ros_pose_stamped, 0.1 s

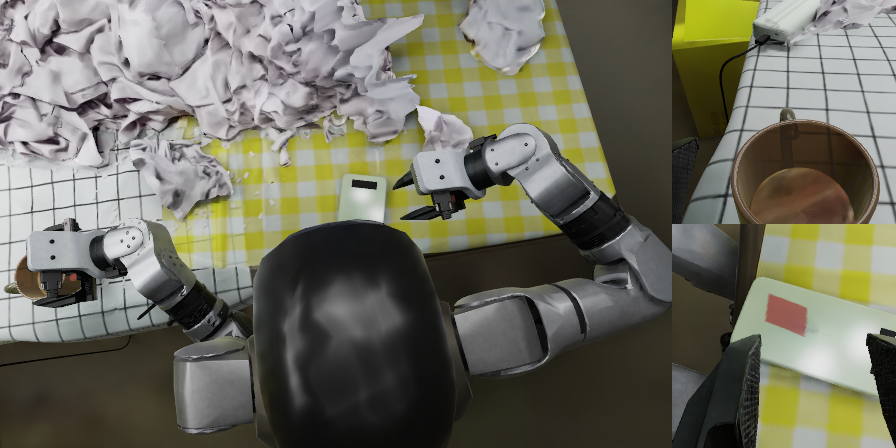R 179 -111 151, -4 75 -67, 100 3 -2, 40. L 181 412 135, -2 97 -26, 100 2 -2, 81. Camera 47 11 755, 19 -4 -98, -18 -98 0
right_pose: {position: {x: 0.1794, y: -0.1109, z: 0.1514}, orientation: {x: -0.639, y: -0.651, z: -0.278, w: 0.300}}
right_gripper: {position: 0.0400}
left_pose: {position: {x: 0.1808, y: 0.4118, z: 0.1351}, orientation: {x: -0.559, y: -0.562, z: -0.422, w: 0.440}}
left_gripper: {position: 0.0808}

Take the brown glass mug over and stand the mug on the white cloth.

right_pose: {position: {x: 0.1795, y: -0.1110, z: 0.1513}, orientation: {x: -0.639, y: -0.652, z: -0.278, w: 0.300}}
right_gripper: {position: 0.0405}
left_pose: {position: {x: 0.1832, y: 0.4076, z: 0.1371}, orientation: {x: -0.561, y: -0.564, z: -0.423, w: 0.434}}
left_gripper: {position: 0.0822}
